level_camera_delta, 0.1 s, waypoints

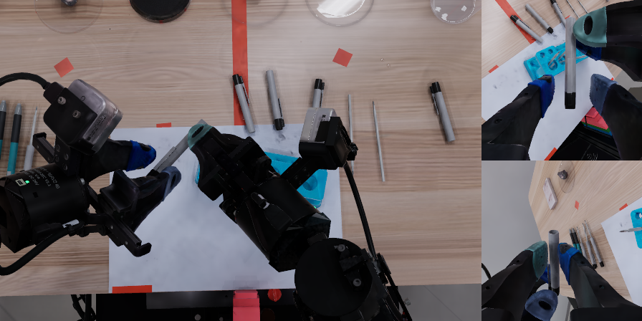R -37 513 91, -58 47 66, 36 88 -31, 9. L -72 512 63, 69 64 32, 67 -42 -61, 30. Camera 698, 0 99 13, 100 0 0

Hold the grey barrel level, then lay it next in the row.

R495502491500500500491 L501500500500500500501
